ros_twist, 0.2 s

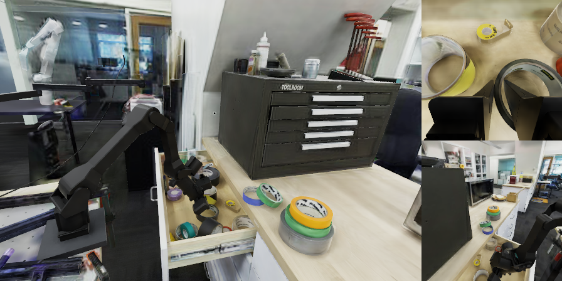R 452 118 -121, 60 -14 -79, -22 -97 0, 12. Camera 96 -539 459, 45 82 -35, 88 -46 5

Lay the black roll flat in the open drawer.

twist: {linear: {x: -0.004, y: 0.001, z: -0.020}, angular: {x: 0.00, y: 0.00, z: 0.00}}
gripper: {position: 0.000}
